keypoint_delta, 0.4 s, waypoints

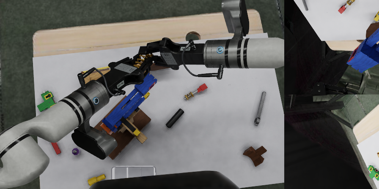R 12 684 225, -88 45 14, 40 87 -30, 26. L 0 683 209, 62 50 61, -78 50 38, 26. Camera 1018, 0 98 19, 100 0 0

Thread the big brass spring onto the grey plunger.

R500499501510523490489478506 L499500500491505506510493496
